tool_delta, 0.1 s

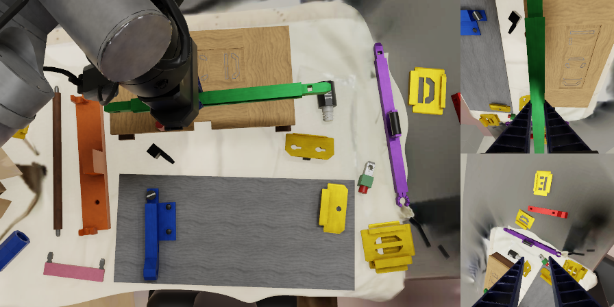R 433 480 24, 1 91 42, 40 38 -84, 37. L -32 587 137, 20 98 -6, -4 6 100, 19. Camera 749, 3 100 10, 100 -3 0

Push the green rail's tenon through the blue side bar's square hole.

R499499499500499549499 L485481474505484506481
